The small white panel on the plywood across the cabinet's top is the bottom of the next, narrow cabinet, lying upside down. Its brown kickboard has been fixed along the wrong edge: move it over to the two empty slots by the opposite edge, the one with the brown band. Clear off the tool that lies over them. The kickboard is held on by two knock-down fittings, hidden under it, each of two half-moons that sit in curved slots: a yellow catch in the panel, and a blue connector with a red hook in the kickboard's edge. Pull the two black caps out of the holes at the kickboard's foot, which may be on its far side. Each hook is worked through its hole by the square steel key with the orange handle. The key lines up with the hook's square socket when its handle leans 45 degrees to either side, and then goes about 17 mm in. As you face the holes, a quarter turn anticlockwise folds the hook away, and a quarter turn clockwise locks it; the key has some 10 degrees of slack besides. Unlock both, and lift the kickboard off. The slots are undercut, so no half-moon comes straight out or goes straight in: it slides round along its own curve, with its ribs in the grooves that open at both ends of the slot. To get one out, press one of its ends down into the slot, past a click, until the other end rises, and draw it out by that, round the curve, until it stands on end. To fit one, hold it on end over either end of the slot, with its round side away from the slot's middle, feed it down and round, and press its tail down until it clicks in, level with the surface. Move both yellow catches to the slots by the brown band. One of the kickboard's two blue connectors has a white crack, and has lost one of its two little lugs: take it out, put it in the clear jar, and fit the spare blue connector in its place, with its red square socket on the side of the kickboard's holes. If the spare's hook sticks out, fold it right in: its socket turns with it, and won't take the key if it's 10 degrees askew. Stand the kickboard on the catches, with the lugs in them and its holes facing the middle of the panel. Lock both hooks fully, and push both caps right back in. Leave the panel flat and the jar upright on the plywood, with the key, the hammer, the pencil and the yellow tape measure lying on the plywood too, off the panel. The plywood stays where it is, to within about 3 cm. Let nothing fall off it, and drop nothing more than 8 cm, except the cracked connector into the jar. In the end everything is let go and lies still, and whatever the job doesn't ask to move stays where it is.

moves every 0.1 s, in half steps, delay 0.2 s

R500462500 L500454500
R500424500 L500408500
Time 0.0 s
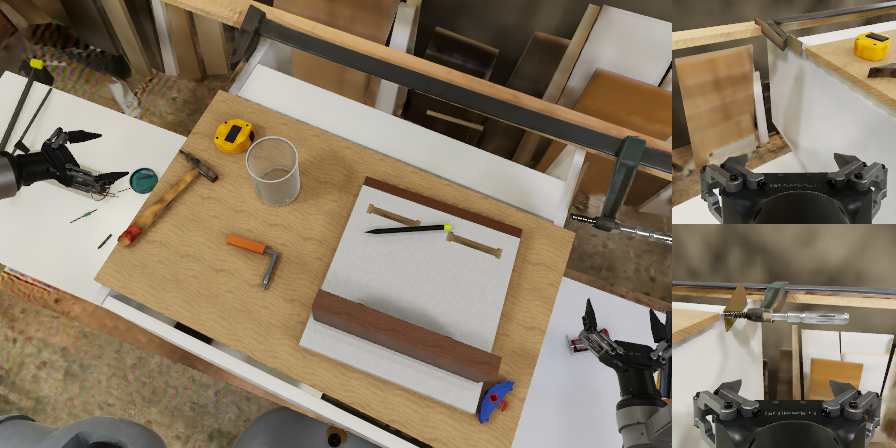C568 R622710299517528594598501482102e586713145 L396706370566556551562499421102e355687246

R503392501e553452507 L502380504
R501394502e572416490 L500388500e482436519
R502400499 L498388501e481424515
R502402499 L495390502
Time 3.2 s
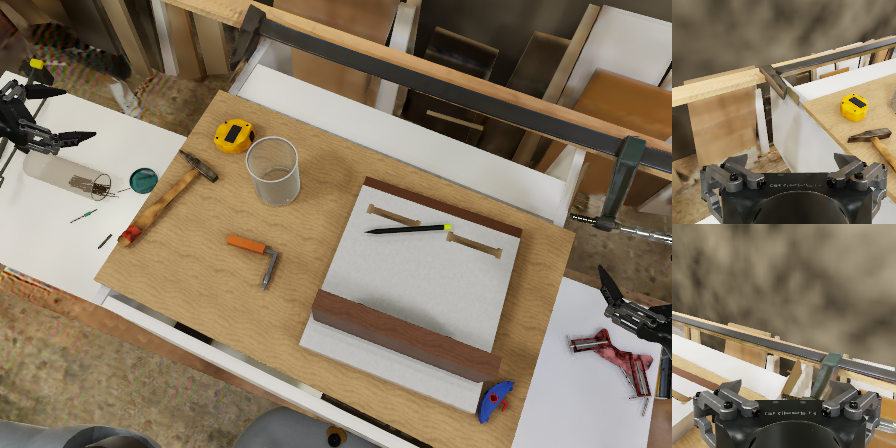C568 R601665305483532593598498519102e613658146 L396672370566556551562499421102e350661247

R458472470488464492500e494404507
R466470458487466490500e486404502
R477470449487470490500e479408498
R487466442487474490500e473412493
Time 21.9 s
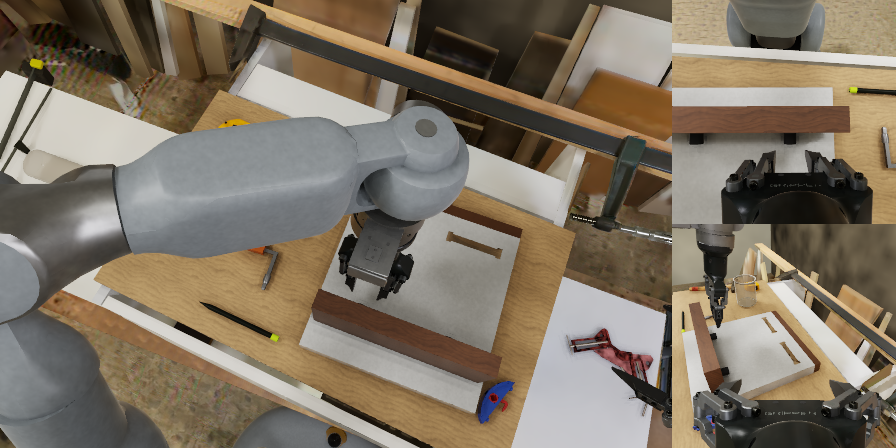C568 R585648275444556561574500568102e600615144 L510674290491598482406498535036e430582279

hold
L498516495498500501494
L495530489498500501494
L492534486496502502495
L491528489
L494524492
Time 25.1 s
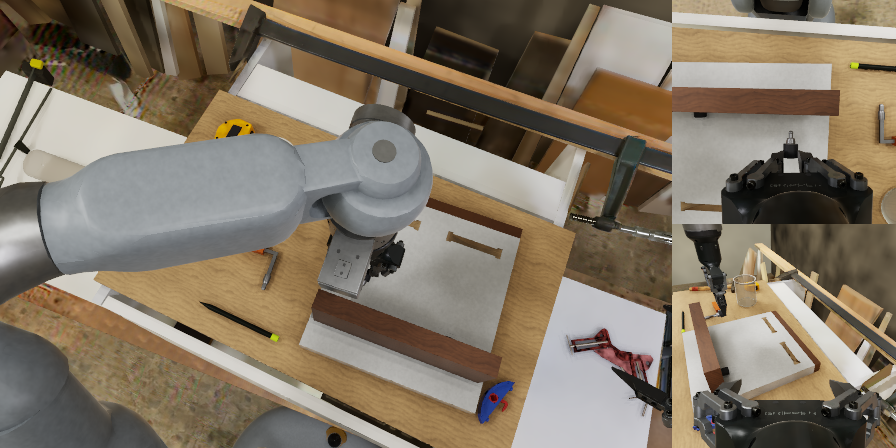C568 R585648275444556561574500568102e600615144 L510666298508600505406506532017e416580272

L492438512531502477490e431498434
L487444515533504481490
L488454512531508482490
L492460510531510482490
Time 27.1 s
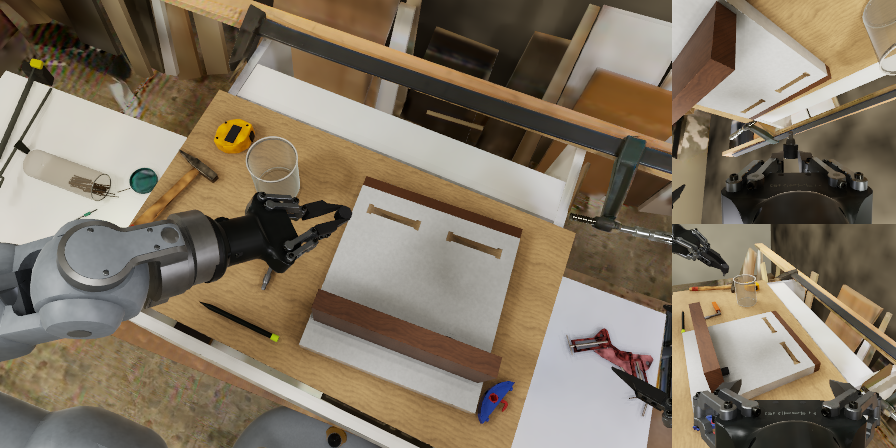C568 R585648275444556561574500568102e600615144 L502644310576552539462488592017e358631263

L488502516511530510490e501498502
L488502518511530510490e506476495
L488508518510530513490
L488514518509530516490
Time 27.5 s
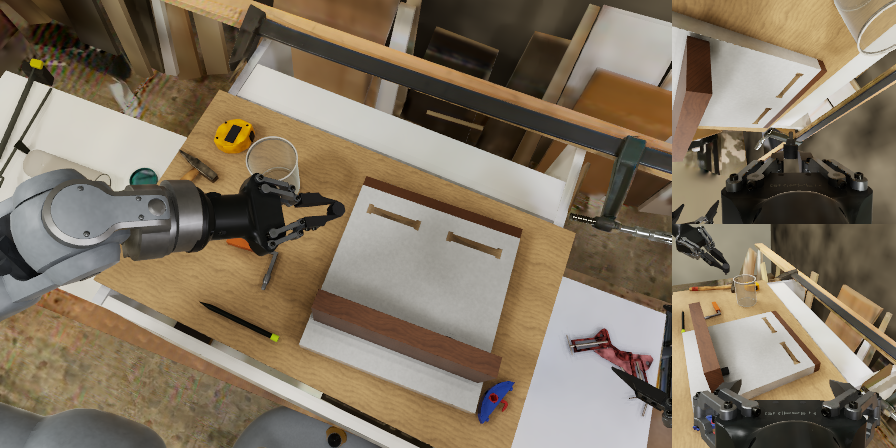C568 R585648275444556561574500568102e600615144 L499646312580555525486476596017e357627259

L489516520508530518490e533418490
L489518520509530520490e542410490
L486528524508526523490
L489532520505526522490
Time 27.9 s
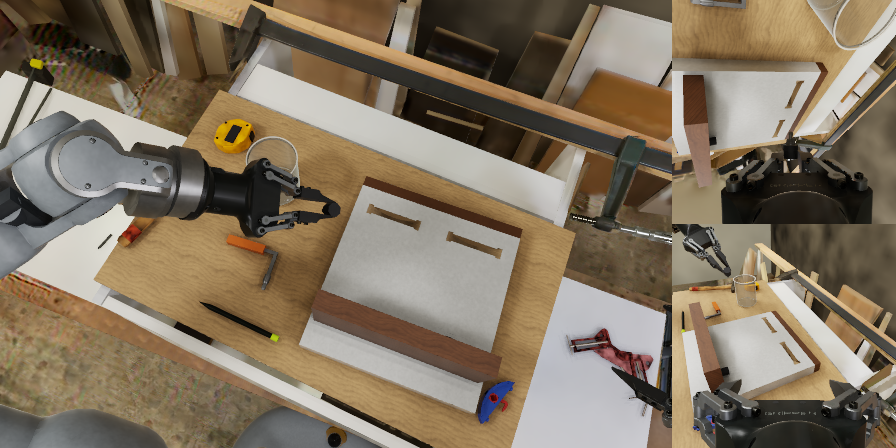C568 R585648275444556561574500568102e600615144 L497650313576564510513470594017e363616259

L492532517506528524490
L493536518506528524490
L493540518505526526490
L490544517503524527490e570442528
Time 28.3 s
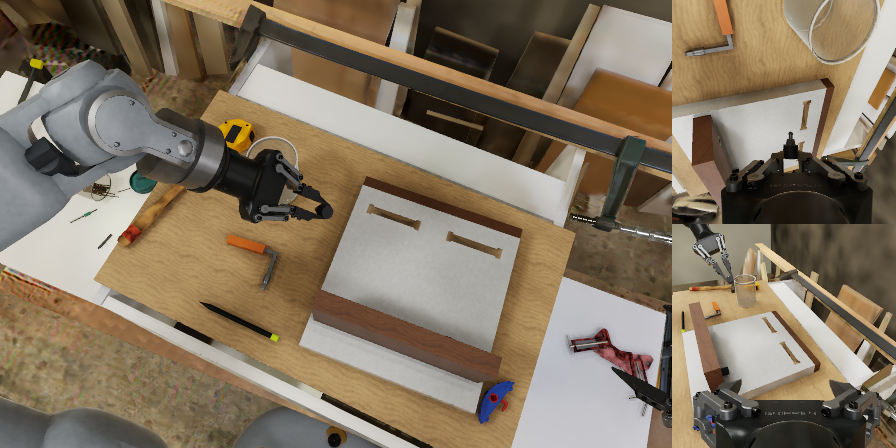C568 R585648275444556561574500568102e600615144 L495658316565576498538470588017e373603264

L492544517504524529490
L492548517504524529490
L493550514504524529490
L493550514504524529490
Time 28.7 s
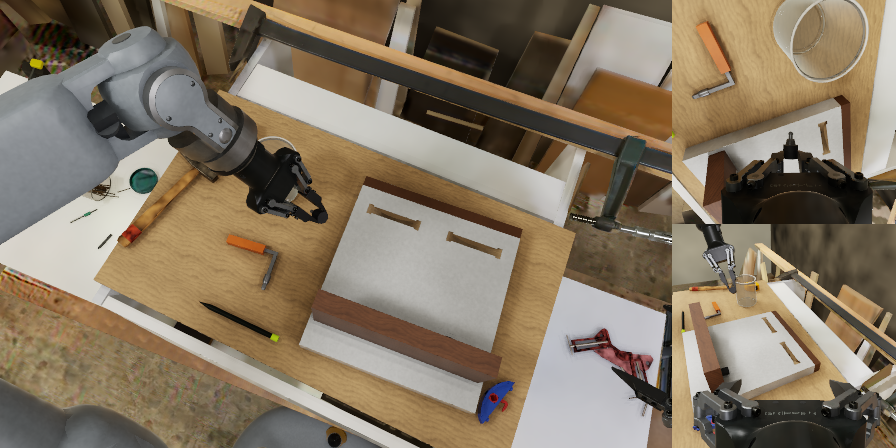C568 R585648275444556561574500568102e600615144 L493668318546588490558479578017e387593270

L495550513504524529490e589462524
L496550515504524529490e595464521
L493550514503520525490
L494544511502514519490
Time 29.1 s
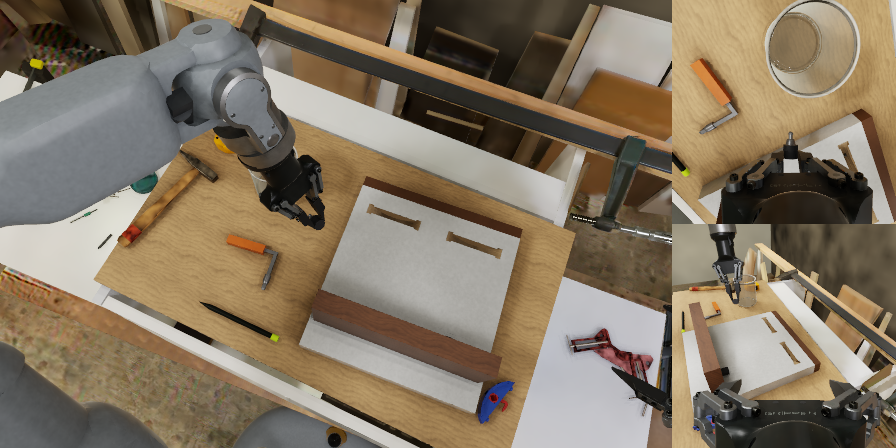C568 R585648275444556561574500568102e600615144 L491679320524596486575491566017e403587275

L497534508501512513490
L501526506502510510490e548484500
L501522506502504505490e541484495
L500518504
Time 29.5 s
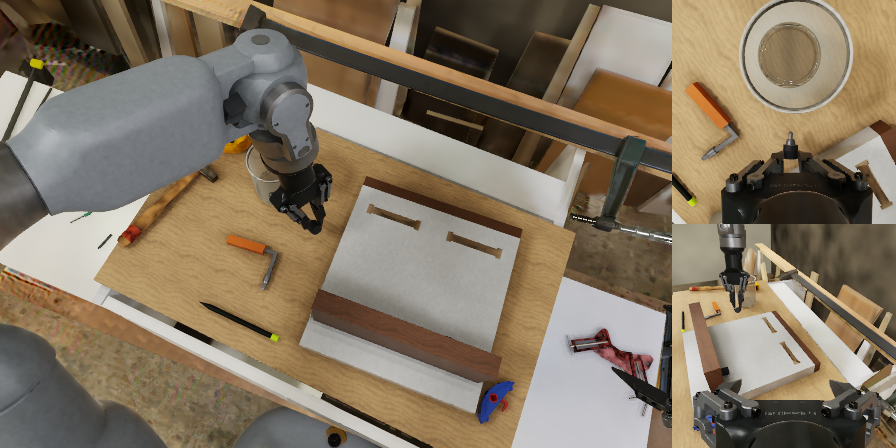C568 R585648275444556561574500568102e600615144 L490687321512598484581499558017e413585279

L499516503
L501514502
L501516502
L501516502e519494498
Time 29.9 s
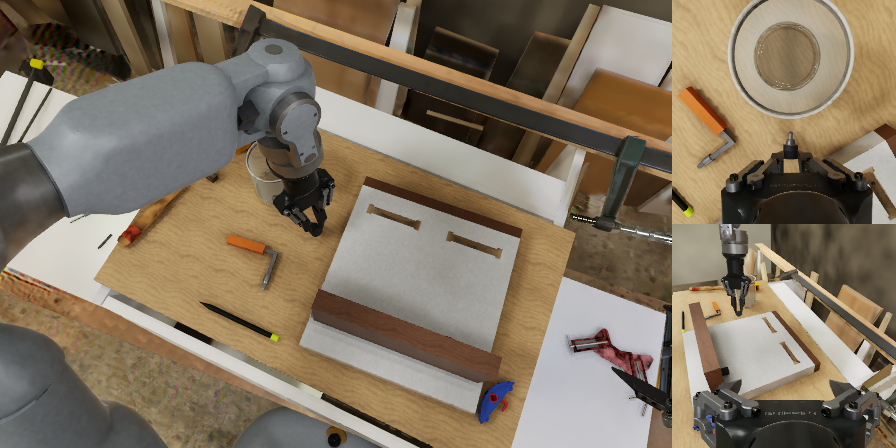C568 R585648275444556561574500568102e600615144 L490690321512598485581499558017e417583278

L501512502e520492495
L499504503
hold
hold
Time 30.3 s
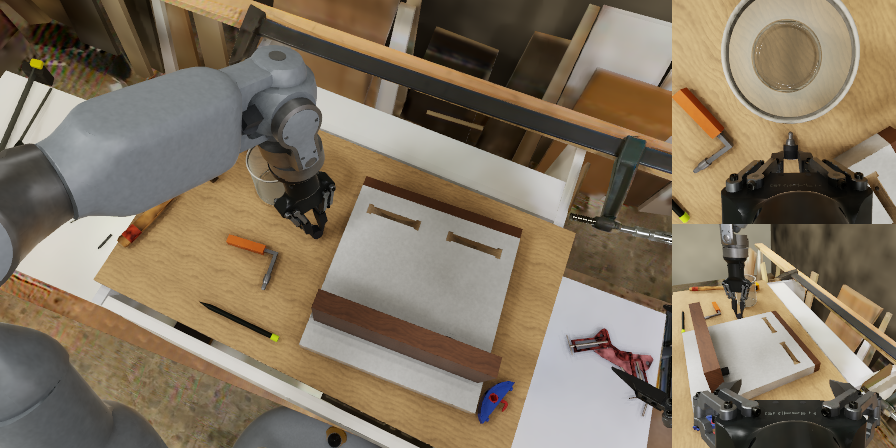C568 R585648275444556561574500568102e600614144 L490692321512598485581499558017e419582278

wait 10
R487508501501486493460 L499502503500500500514
R475516503502472484460 L499502503500500500513
R469518505501466482460 L498502501500500500511
R469518505502466484463
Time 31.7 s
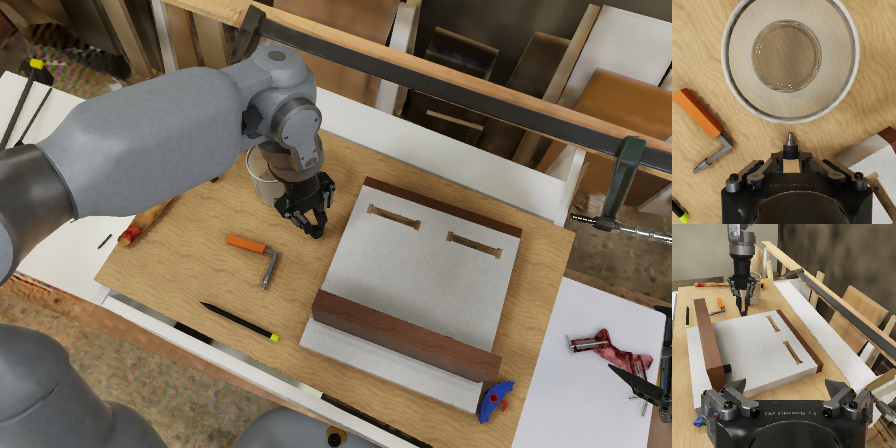C568 R583649275441559556566496575073e601613148 L490692322512598485581499558026e419582278

R471518504502468484475 L499468503
R471518504501468482486 L496438506e509482472
R482510504500480489500 L502448510e515482474
R486510504500484491500 L495452504
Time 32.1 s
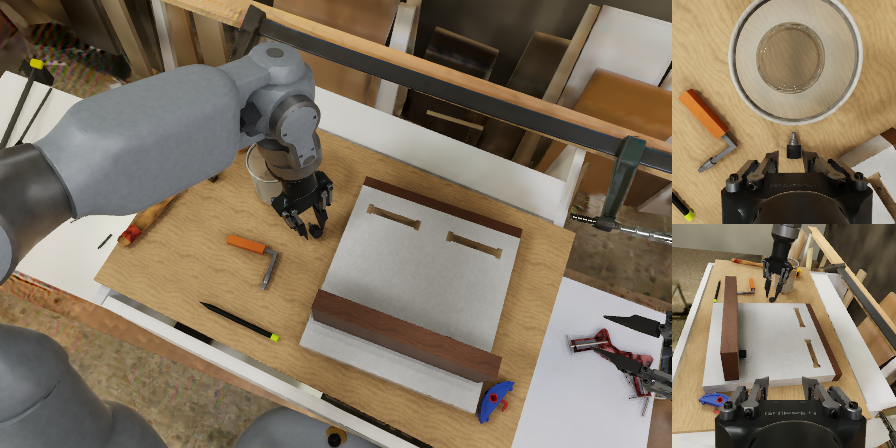C568 R576652275437566542546487588037e601607156 L489687321512598484581500558029e419581276

R484512503502478490500 L489442490
R479512503501478488500e489470534 L494434492
R477514504501476487500e485466540 L500462496e511486475
R473516503502470484500 L502488499e519488485
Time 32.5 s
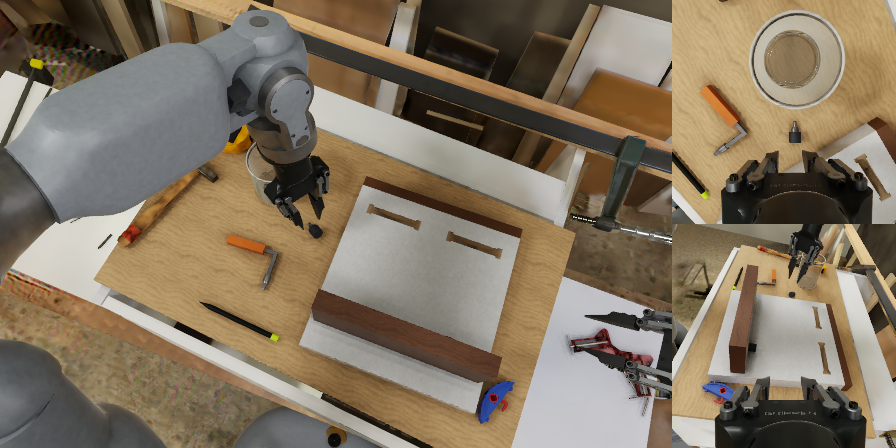C568 R573655276437569534532484593037e601603163 L488676321511598485581499558029e420578271

R471520504501466482500
R471518504501466482500
R469518505503466483500
R469518505503466483500
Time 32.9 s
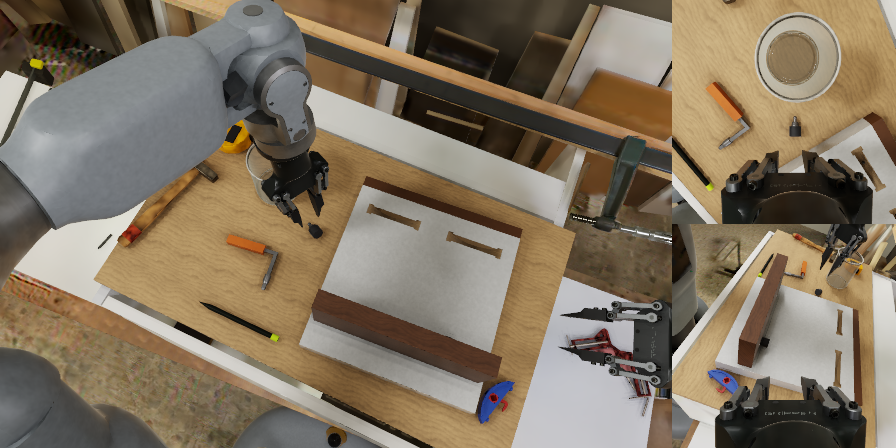C568 R567658276439577521508480598037e598597172 L488675320511598485581499558029e421577268

R469518505501466482500e471464548
R469518505501468482500e465460549
R471518504501468482500
R473520503501466482500
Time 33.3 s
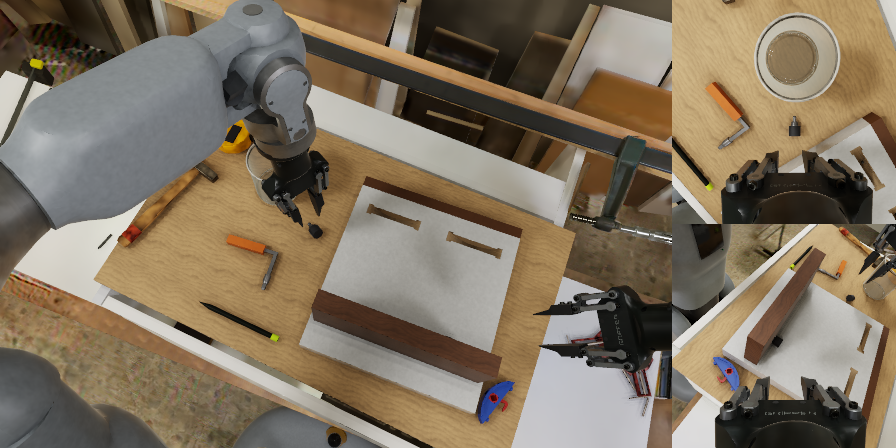C568 R561661277446584509482479596037e594592181 L488675321512598485581499558029e421577268

R469520503503466481500
R469518503503466483500 Le511496495
R467518504502466484500 Le511496495
R469518503501466482500
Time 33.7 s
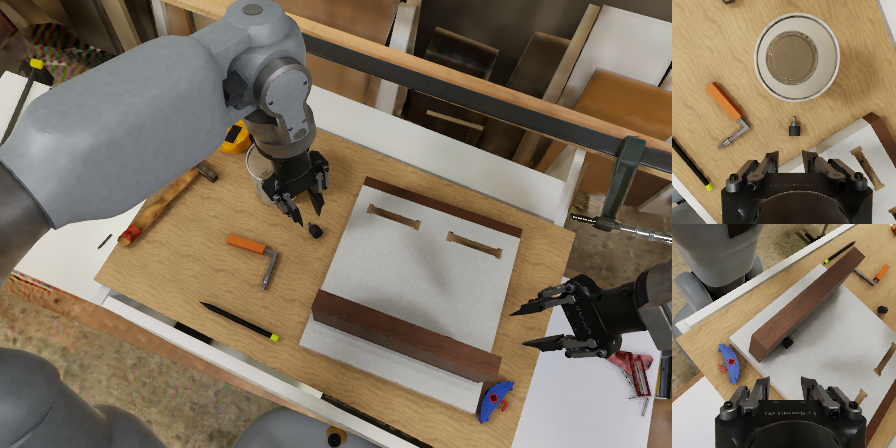C568 R556665278456590499457481588037e589587189 L488675320512598485581499558029e421577268

R469518503501466482500
R469518503502466484500
R469520503502466484500
R467518504503466483500
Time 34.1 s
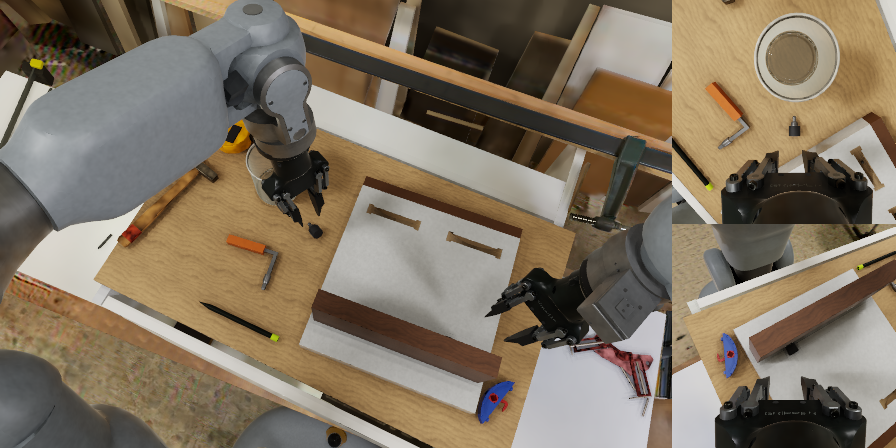C568 R550669279469595491436486575037e584584197 L488675321512598485581499558029e422576267

R478512501501478488500e499504522
R480510500500482491500e505508522
R481512502500480491500
R478510501500478491500
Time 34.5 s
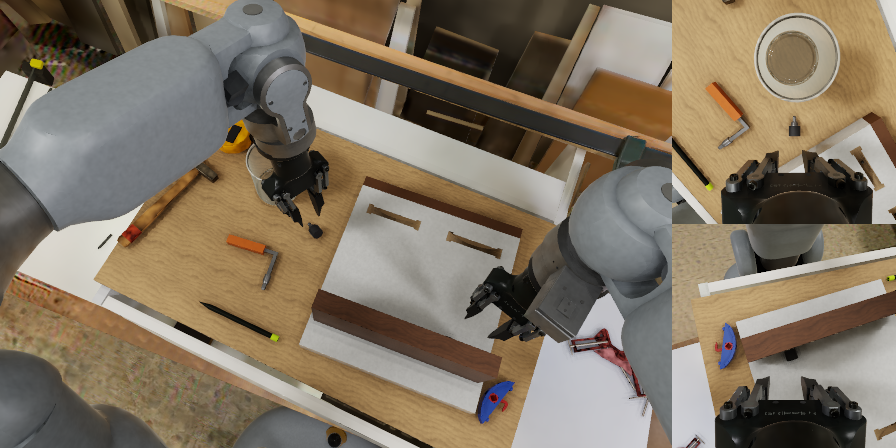C568 R546672279480597488422492563037e581583202 L488675321512598485581499558029e422576267

R487508499500486496500
R489506500500490496500
R487508501501488493500
R483508501501484493500e501506517
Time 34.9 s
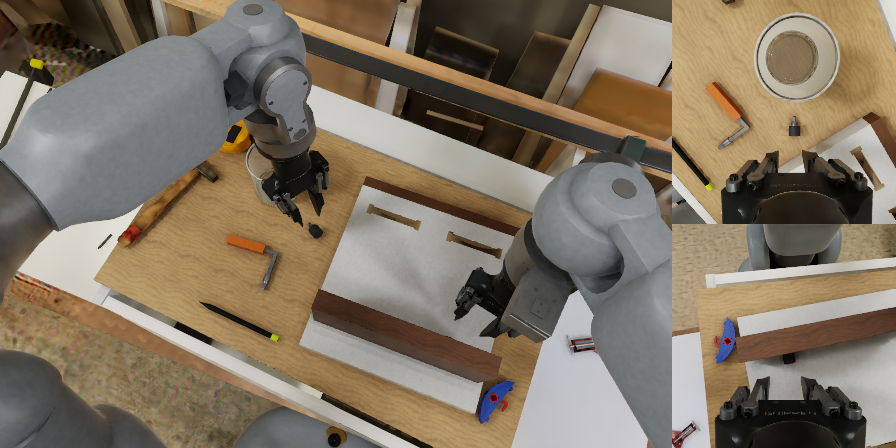C568 R544673279486598486416496554037e580583205 L488675321512598485581499558029e422576267

R485508500501484493500e506510519
R487508499500488496500
R493504499499494498500
R497502499
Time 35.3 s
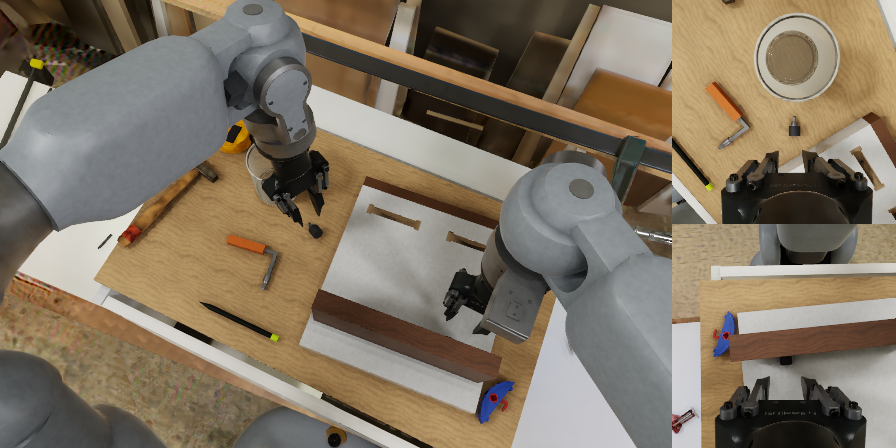C568 R541674280493599486411500545037e580584207 L488675321512598485581499558029e422576267

hold
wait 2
R496518491496498500493
R493532485492498501493
R493534485492498501495
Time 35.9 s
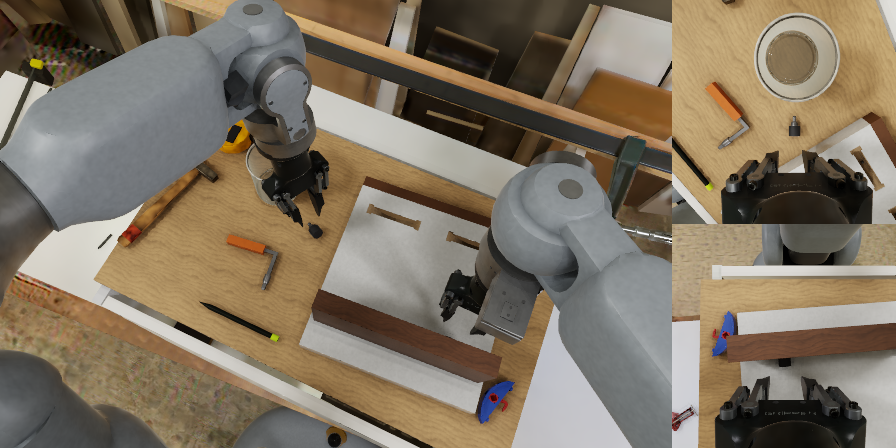C568 R540675279493599485410500544035e580584209 L488675321512598485581499558029e422576267

R497528488494498501500
R498524490e516514512
R499522492e517516510
R495518494497500503500
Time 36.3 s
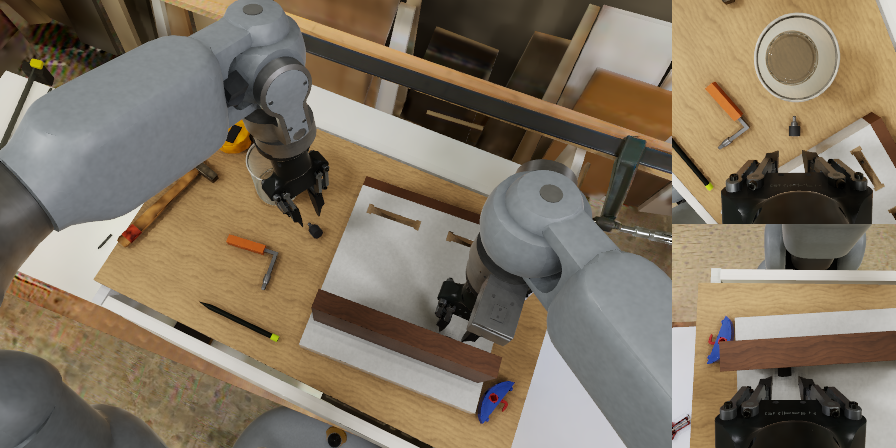C568 R539681277493598481410502543031e580586211 L488675321512598485581499558029e422576267

R496512495
R498512496
R500514496
R500516496
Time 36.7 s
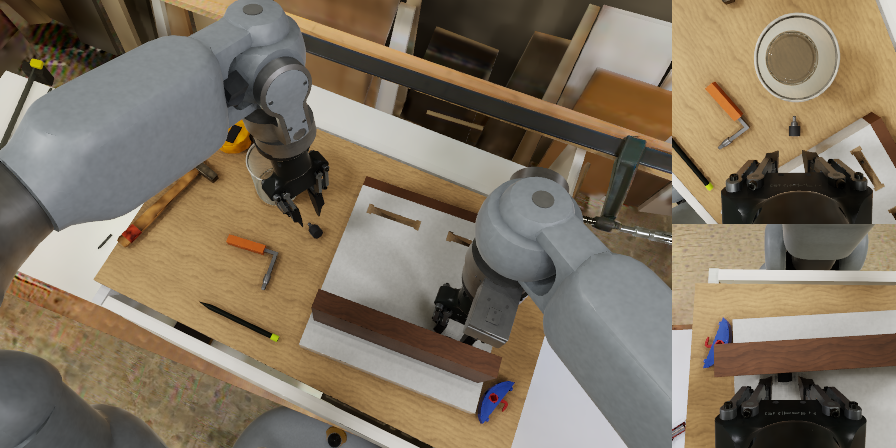C568 R539684276492598480409501542031e582587213 L488675321512598485581499558029e422576267

R501512497
R501506497500500500469
R502502499500500500469
R502500499500502500480
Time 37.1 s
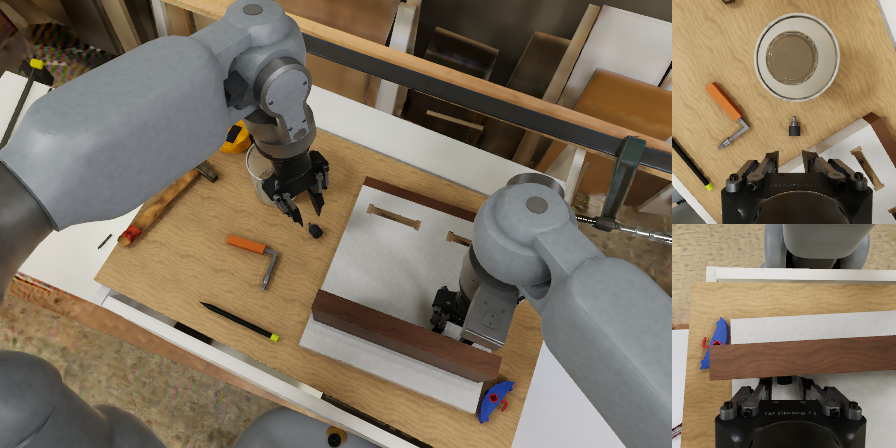C568 R538686276492598480409501542020e583588213 L488675321512598485581499558029e422576267

R502500499500502500483
R502500499500500500483
R502500499500500500483
hold
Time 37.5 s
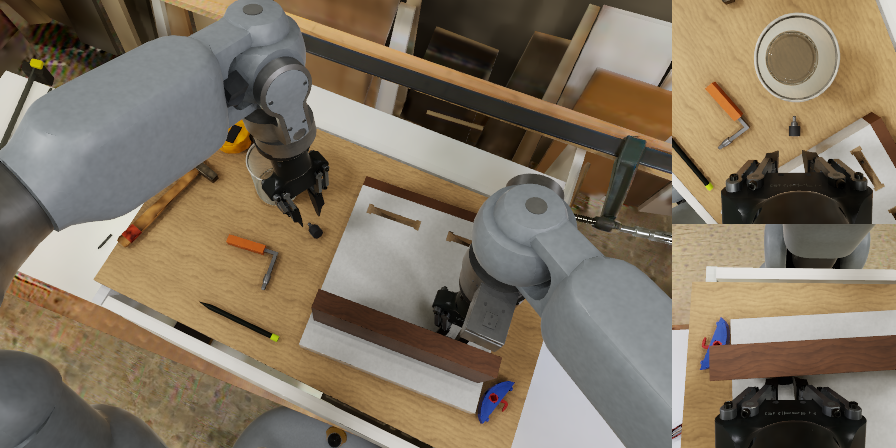C568 R539686276492598480409501542018e583588213 L488675321512598485581499558029e421577268

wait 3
R506500513 L509498516499488492510
R510500528502502499490 L518494531497474484510
R515476537510502498490 L516492541495468480507
R514452535517502494490 L515492539495468478500
R514432527530502493490 L515494539495468480500
R514428516538504492490 L515494537495468480500e486502498
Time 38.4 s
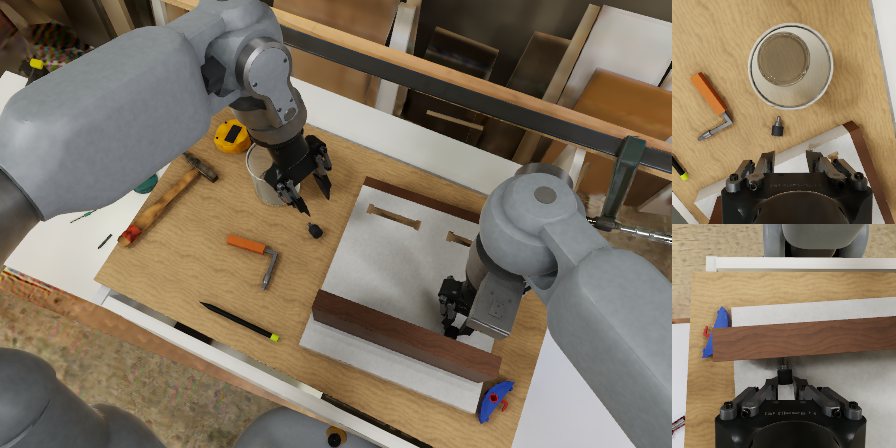C568 R541682281494599485410501544018e583587210 L492673327528595487567491573038e418578269

R511428504539504494490 L515492537495468480500e487500495
R509430500539504494490 L508494538496466482500
R510430502539504494490 L509494535496468482500
R510432502539504494490 L510494533494468481500
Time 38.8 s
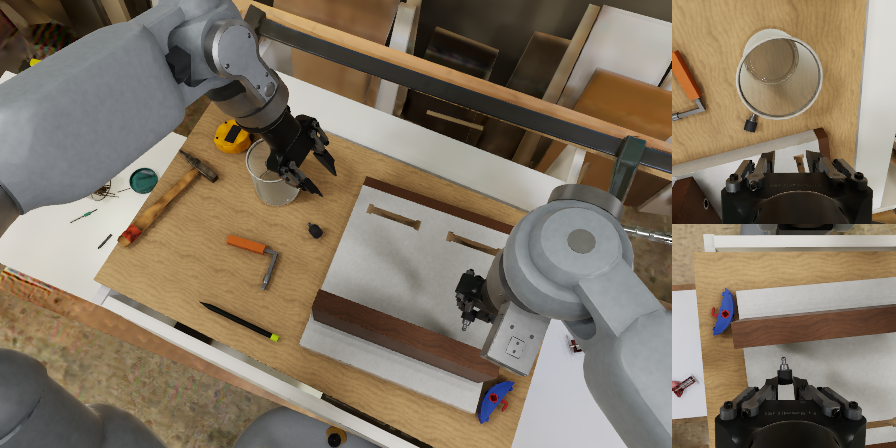C568 R545668285499599513412493547018e585585194 L496671335544589493546484587038e414579269

R510438502538500492490 L508496532494468481500
R509442500538498492490e508514415 L504496533494468483500
R507450501538494492490e515522421 L503496531494468483500
R512456501537492490490 L503496531494466483500
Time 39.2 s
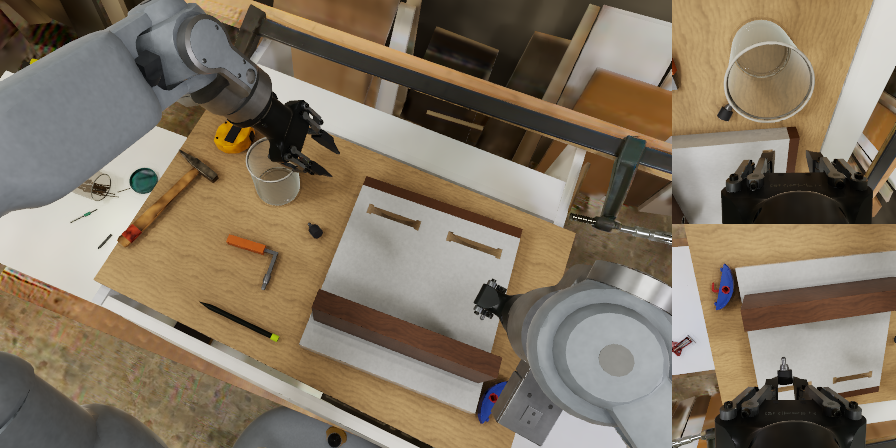C568 R548655286505592539412485545018e588587177 L498669343557582502522482596038e409580268

R511468500535488491490 L500498530493466484500e488498488
R508472499535484491490 L498498529493468485500e492498486
R505482498533482490490 L494500531494468487500
R505488498530480489490 L495498528493466485500
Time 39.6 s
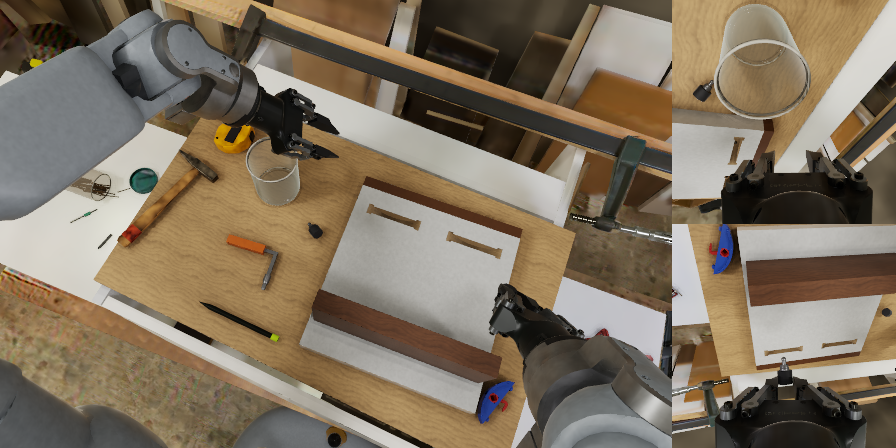C568 R551647287507578563408481534018e594595164 L499668350565575514496485599038e405581266

R506496499527478488490 L491500528492466486500
R504500500527476488490 L488500527492466486500
R504504498526474489490 L484500529492466486500
R503506497523472488490 L481502526490468487500
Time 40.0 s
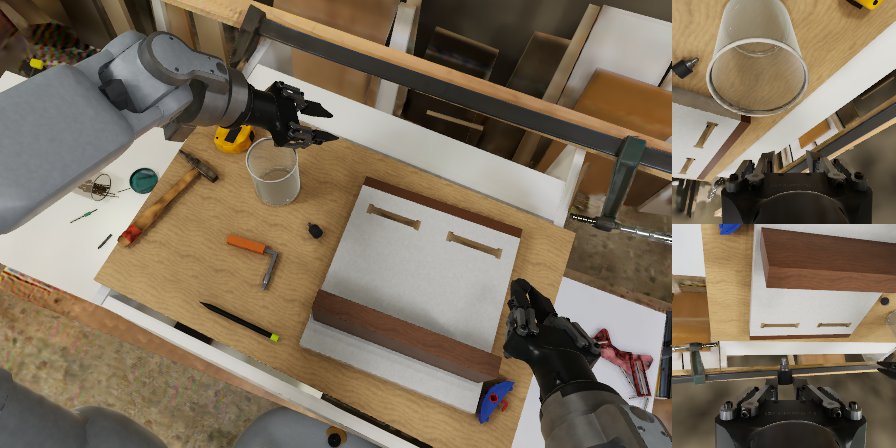C568 R554644288503561579402485516018e603611156 L498666357567568528469491595038e402581264

R505506498520472487490 L477502526491466489500
R506508499518470487490 L474502525491466489500e502492484
R509508500516470486490 L470502522490466492500e505490482
R511506500514470487490 L463504525488466492500
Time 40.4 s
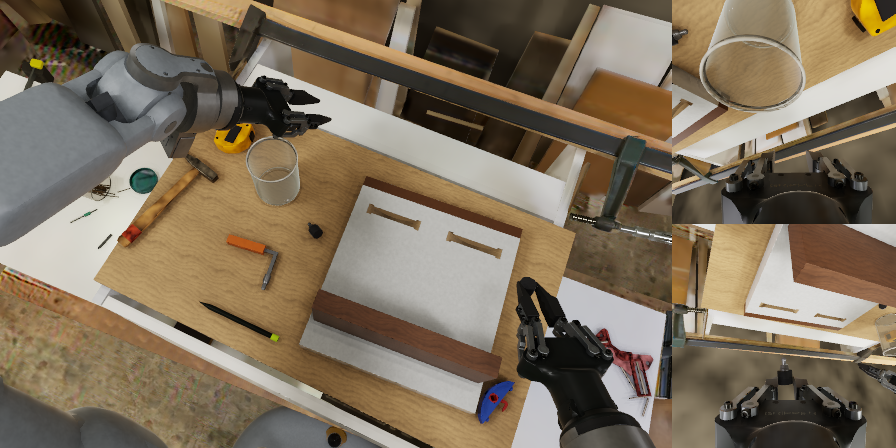C568 R555643288492548587400496493018e611632151 L494665364565564541446501584038e399581262

R509504500511468486490 L460502522486468493500
R512504501510468487490 L453504521487466495500
R516500502507470486490 L448502521485466496500
R516498502506470484490 L446504516483468497500
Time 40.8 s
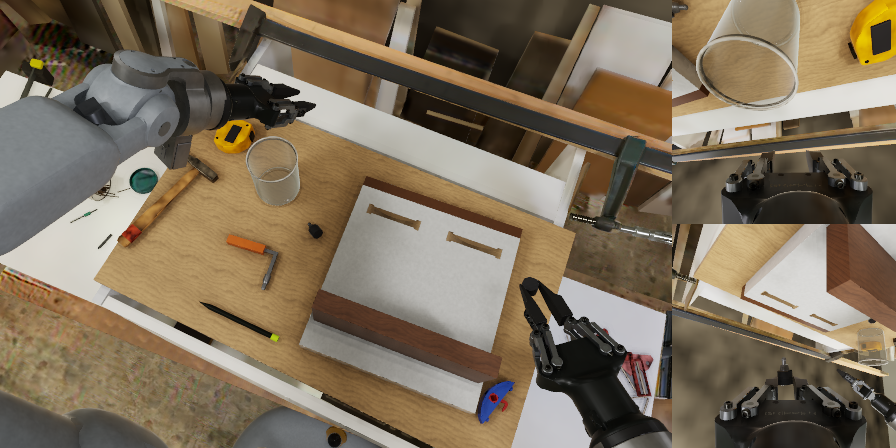C568 R556645288476542588405509470018e613647148 L486665369557565550427511567038e400580259

R519496503505470482490 L444504516483466497500
R516498502503468483490 L446500516485466496500
R517504503501470482490 L448502510482468495500
R520508504498470481490e484418494 L449502508482468495500
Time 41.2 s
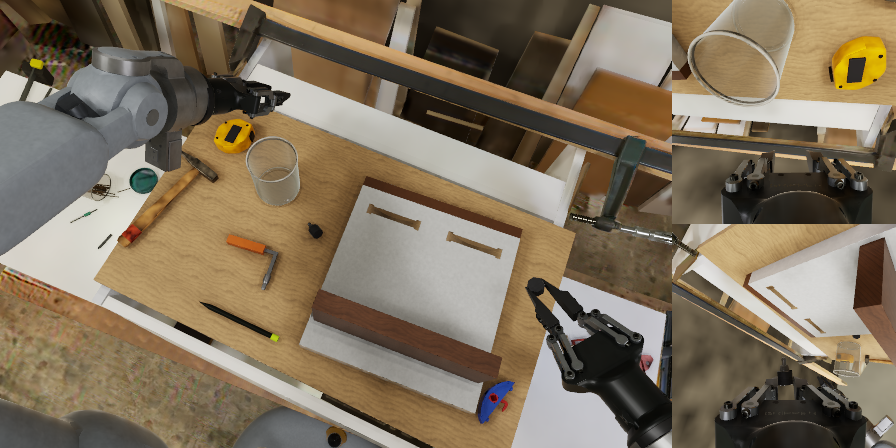C568 R557644288461542582417523449018e612646146 L475666373546570555414521546038e402578255

R520514504495470480490e478398499 L449500503480470496500
R524518505494472476490 L451500498480470496500
R520522504492472477490 L451498498480468496500e533484485
R520524504492472477490 L453500493479470496500e534486487
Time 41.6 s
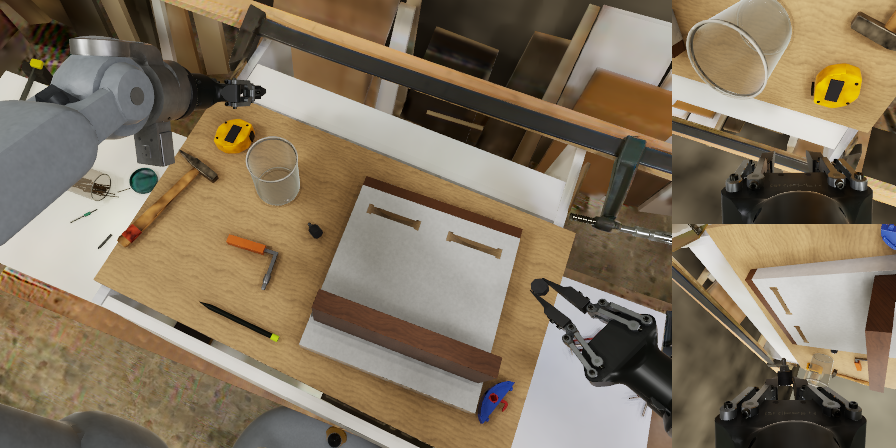C568 R559647287450550571436534431018e609632147 L465666373537576554407530521038e406576252

R520528504490472478490 L453502488479472496500
R518530505489474476490 L456502485478472495500
R516532506489474474490 L460502479475472494500
R513534505487472475490 L458502475475472494500e493502499
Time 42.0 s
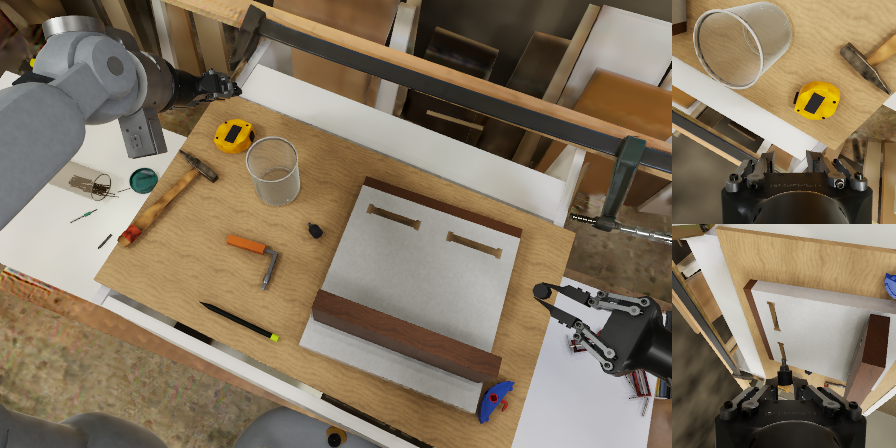C568 R562653287445562556458537417018e607617155 L456666370529583548407535495038e410574250

R513540505485474476490 L460502470476474495500e478506499
R513542505485476476490 L469500466476476491500
R511544504483476477490 L475500463474476490500
R511546504482474475490e468440576 L469504461473476493500e477508504
